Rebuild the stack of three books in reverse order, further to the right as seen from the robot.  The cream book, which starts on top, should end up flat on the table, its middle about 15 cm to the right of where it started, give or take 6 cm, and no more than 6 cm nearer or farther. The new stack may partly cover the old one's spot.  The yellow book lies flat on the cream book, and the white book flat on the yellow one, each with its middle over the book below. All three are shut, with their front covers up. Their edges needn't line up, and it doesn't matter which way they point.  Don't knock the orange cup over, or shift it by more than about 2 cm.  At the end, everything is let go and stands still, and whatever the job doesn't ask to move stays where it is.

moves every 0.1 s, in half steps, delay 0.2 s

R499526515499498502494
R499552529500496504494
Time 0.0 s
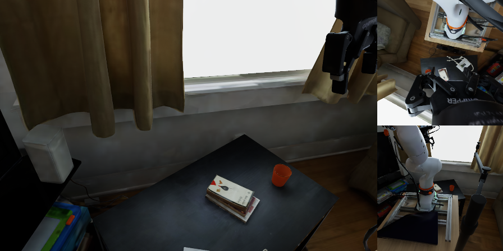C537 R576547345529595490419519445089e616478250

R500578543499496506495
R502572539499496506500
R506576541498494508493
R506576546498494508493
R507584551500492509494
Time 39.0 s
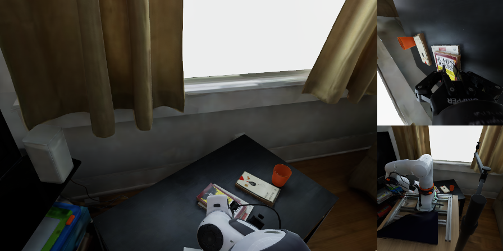C537 R551704384534568565443570457030e532582266

R486530493
R486530493
R486530493
R486530493
R486530493
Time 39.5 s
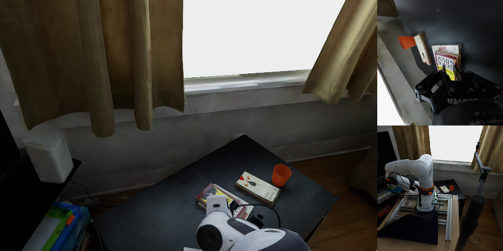C537 R550704384534567565444571457030e532581267

R486530493
R486530493
R486530493
R486530493
R486530493
R486530493
R493504496
R500476500
R472478501498510504500
R451480504498516504500
R436480503499520502500
R428488503501518503500e487470511
R434494502501512503500e488476514
R446500499504510502500
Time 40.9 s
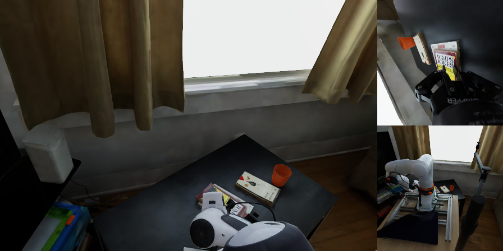C537 R547704386537568563441570459030e531580268

R463494506504510502500
R473486509504508500500e492482512
R485484512505506498500e494484512
R496486516505504498500
R501486516505506498500
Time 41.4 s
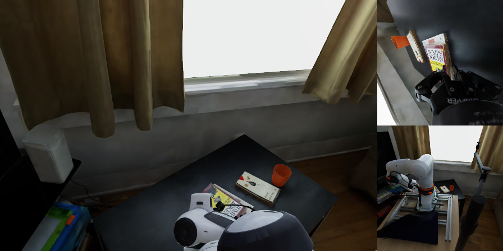C537 R539708385538570560439568460030e530580272

R500486513507504499500
R497488510507504499500
R496488507507502499500e495490506
R497486505507502499500e495486504
R497482505507504499500
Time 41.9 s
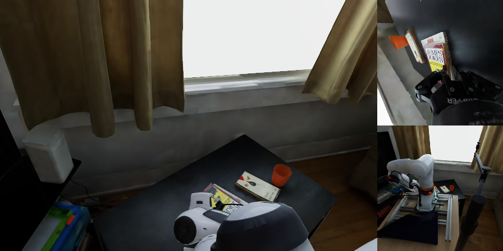C537 R539710386539570560439568460030e530580275

R497480505504504500500
R497480505504504500500
R497480505
R497480505504504500500
R497480505504504500500
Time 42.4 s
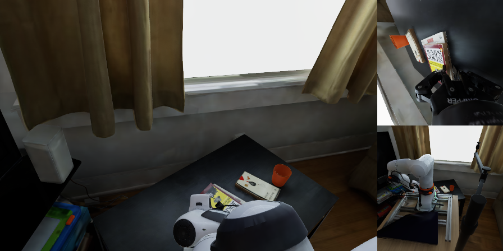C537 R539711386539569561440569460031e530580276

R497480505504504500500
R497480505504504500500
R497480505504504500500
R497480505504504500500
R497480505504504500500
R497480505504504500500
R501484507
R503488508
R504488513
R507488517
R510488521e492484525
R510488523e492484529
R511484522
R510478519503504504500
R508472515
R509466514
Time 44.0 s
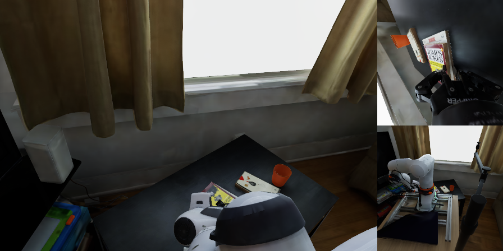C537 R540711389540568561440570461031e530580278

R511462514
R511456513
R515452515504500500500e486458509
R515448515504496500500e485456508
R516444517502486496500
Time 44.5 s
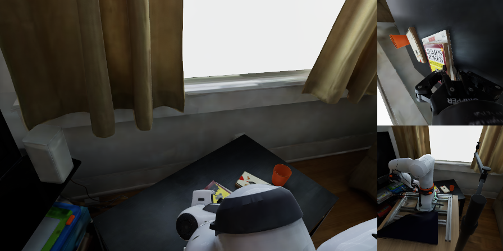C537 R541710391539569561439569461031e529579281

R515442519498478490500
R515440519497472485500
R515440519492470480500
R514442516492474480500
R514442516492478480500
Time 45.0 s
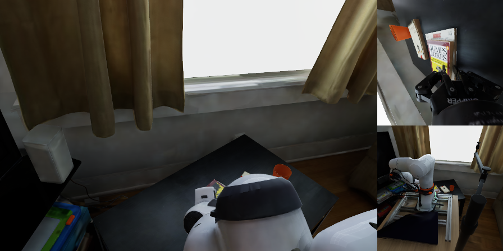C537 R543708394535569564448571452031e529577284

R514440516496490487500
R516436517497498492500
R516430517500506496500
R517426515499510497500
R518424514501514498492
